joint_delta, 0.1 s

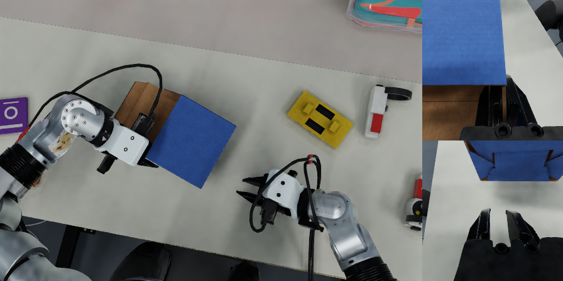R joints -36 -61 45 -6 41 6 53, 253 -49 61, 6 85 -52, 100 -8 -2, 18. L joints -40 70 -36 1 -27 -4 -73, 248 118 81, -9 -72 -69, -97 23 -11, 3. Camera 115 -26 899, 24 7 -97, 28 -96 0

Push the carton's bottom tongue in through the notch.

R500500500500500500500499 L421479475507576497468498
